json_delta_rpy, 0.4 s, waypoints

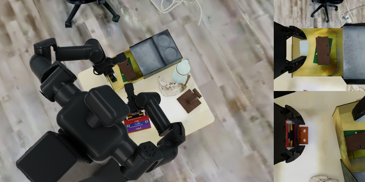R 200 -6 5, 0 0 -100, 85 -53 0, 92. L 268 243 27, 12 -5 -99, -34 -94 1, 77. Camera 9 -213 1981, 14 14 -98, 69 -72 0

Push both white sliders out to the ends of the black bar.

{"right": {"position": {"x": -4.4, "y": -12.5, "z": 45.6}, "grip": 0.73}, "left": {"position": {"x": -8.9, "y": 2.9, "z": 70.2}, "rotation": {"roll": 0.5, "pitch": 1.5, "yaw": -5.2}, "grip": 0.75}}
